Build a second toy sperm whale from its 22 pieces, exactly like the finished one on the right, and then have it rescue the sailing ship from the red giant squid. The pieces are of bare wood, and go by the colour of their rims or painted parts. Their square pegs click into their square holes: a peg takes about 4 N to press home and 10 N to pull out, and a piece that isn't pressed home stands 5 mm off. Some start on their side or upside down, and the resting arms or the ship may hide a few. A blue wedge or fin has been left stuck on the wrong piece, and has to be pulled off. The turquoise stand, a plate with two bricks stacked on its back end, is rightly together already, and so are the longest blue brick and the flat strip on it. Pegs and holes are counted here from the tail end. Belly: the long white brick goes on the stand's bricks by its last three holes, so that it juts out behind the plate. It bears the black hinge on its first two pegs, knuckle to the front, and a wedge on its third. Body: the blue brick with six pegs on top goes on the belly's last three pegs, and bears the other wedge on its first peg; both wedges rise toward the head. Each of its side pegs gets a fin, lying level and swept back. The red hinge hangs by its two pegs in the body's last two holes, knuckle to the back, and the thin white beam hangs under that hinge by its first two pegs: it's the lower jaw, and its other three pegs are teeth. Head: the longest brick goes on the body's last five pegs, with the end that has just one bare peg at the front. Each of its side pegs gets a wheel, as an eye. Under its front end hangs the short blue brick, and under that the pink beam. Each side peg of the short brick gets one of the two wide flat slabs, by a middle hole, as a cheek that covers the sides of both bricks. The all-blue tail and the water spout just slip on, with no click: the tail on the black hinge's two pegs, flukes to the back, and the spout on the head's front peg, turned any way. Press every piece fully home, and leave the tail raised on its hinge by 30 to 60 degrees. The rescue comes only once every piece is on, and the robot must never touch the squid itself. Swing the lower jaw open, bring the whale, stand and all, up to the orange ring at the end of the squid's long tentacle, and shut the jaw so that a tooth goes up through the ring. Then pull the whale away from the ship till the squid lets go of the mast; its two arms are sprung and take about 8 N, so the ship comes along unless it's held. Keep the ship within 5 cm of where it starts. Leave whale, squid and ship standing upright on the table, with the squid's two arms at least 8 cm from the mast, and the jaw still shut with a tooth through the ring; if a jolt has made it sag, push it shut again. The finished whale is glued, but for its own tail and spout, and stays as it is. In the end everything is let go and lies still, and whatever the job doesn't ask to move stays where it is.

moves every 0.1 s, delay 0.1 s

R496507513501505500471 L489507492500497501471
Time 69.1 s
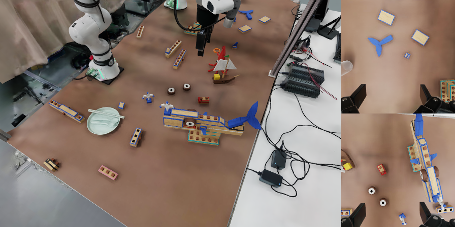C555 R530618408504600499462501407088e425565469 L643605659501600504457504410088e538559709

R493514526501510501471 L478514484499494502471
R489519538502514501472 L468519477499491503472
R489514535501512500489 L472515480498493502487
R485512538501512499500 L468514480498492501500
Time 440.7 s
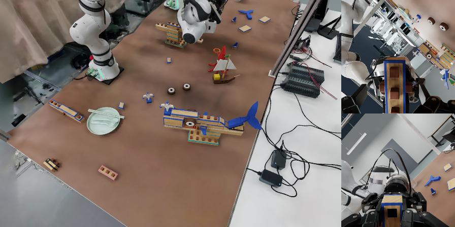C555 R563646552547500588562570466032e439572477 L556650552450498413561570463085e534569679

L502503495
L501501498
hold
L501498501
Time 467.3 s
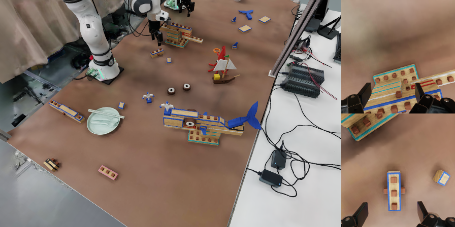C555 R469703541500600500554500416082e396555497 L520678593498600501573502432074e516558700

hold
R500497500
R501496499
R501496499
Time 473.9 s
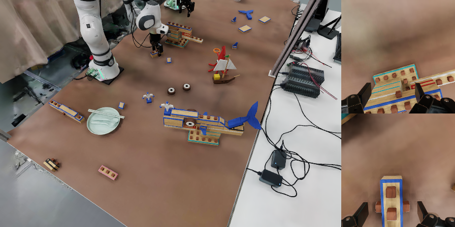C555 R469722541500600500554500416065e419561503 L520678593498600501573502432074e516558700

R500500500500500500460
R500500500500500500460
R500500500500500500460
R500500500500500500460
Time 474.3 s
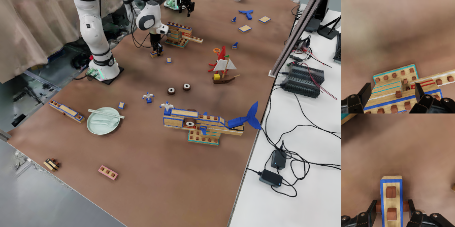C555 R469722541500600500554500416054e419561503 L520678593498600501573502432074e516558700

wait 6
R500488500
R500475500
R501463501
R501455501
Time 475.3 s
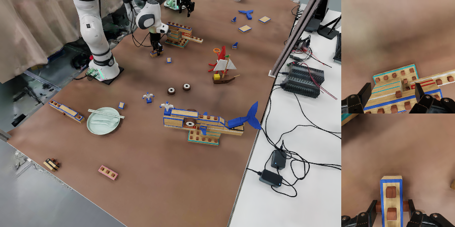C555 R469719541500600499553500416054e415559502 L520678593498600501573502432074e516558700

R501465499
R500478497
R499491497
R499500498
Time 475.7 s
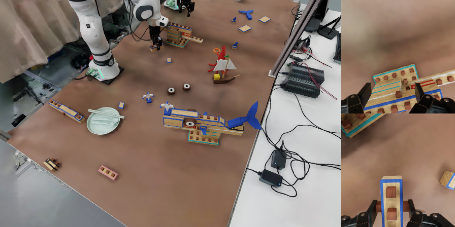C555 R469709541501600499554498416054e405556500 L520678593498600501573502432074e516558700

R500503500
R501502501
R502502501
R502502501
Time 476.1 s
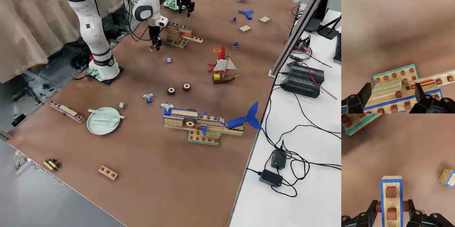C555 R469710540500600500554499416054e404556499 L520678593498600501573502432074e516558700

R502502502
R502502503
R501502503
R501502503
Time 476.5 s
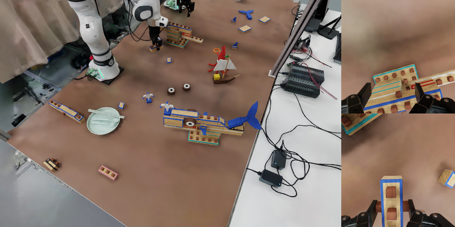C555 R469709541501600500554500416054e404556499 L520678593498600501573502432074e516558700

R502502502
R502502502
R502502502
R501502502
R501501501
hold
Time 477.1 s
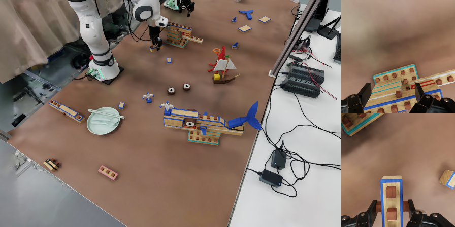C555 R469710541500600500554500416054e404556500 L520678593498600501573502432074e516558700

hold
hold
hold
hold
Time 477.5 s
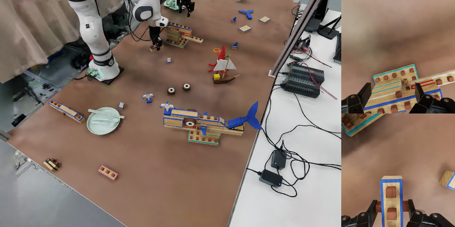C555 R469710541501600500554500416054e405556499 L520678593498600501573502432074e516558700

hold
R505498498e501500499
R522491493501502499490e502500497
R547480484502504496490e504500494
R575467470502505494490e505500490
R599452450502507491490e506500487
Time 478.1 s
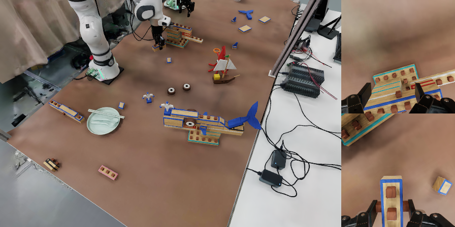C555 R480706539505600503552500414054e406556498 L520678593498600501573502432074e516558700

R616438425501509488490e506500484
R585452438500506491490e504500488
R586442418498507490490e503500487
R587430394496508488490e501500485
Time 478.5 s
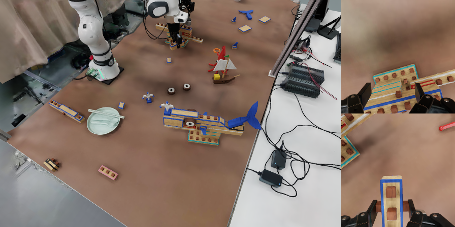C555 R514687515518598504543496410054e408556493 L520678593498600501573502432074e516558700

R565443415496506491490e501500489
R567427382494508489490e499500486
R540450419495505494490e499500492
R541431385492507491490e498500489
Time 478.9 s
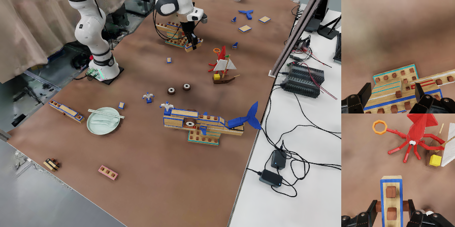C555 R533671487529596500535490407054e408556489 L520678593498600501573502432074e516558700

R534413352489509490490e496499486
R523428381490507492490e496499489
R509416358488509493490e494499488
R500443410491506496490e495499494
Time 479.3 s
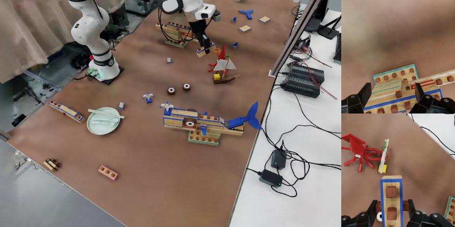C555 R543649448538592490525480405054e408556484 L520678593498600501573502432074e516558700

R489429389489507495490e494499492
R475419372487509495490e492499491
R476434400489507497490e493499494
R464430396488508498490e493499494
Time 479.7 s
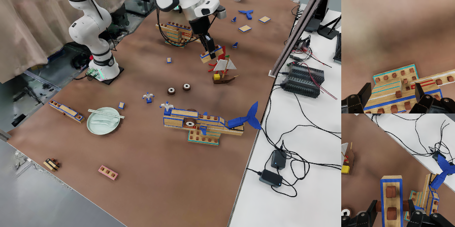C555 R540629412544587478514469406054e406556481 L520678593498600501573502432074e516558700

R459434408488507499490e493499495
R458437418488507500490e493499497
R465450440491505501490e494499499
R478468469494503502490e496499501
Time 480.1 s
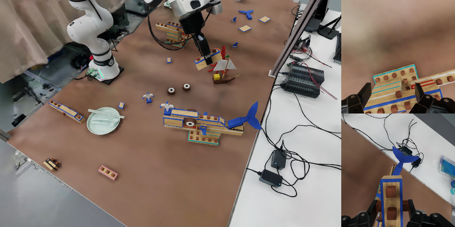C555 R529612384544583467506460409054e405556478 L520678593498600501573502432074e516558700

R490483492496501502490
R497492503498500502490
R498495505498500502490
R496495503498500502490
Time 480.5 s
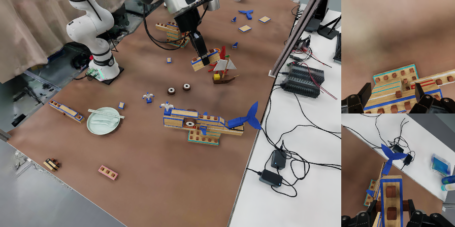C555 R528609381544583465506459409054e405556478 L520678593498600501573502432074e516558700

R495495502498501502490
R495495501498501502490
R495495502
R496495502
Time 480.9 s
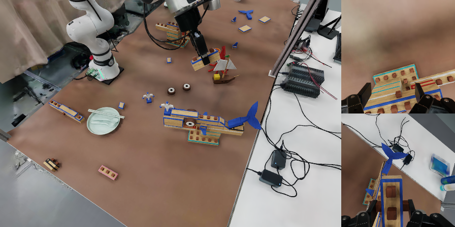C555 R527609381543583464507457410054e404556478 L520678593498600501573502432074e516558700

R497496502
R498498502
hold
hold
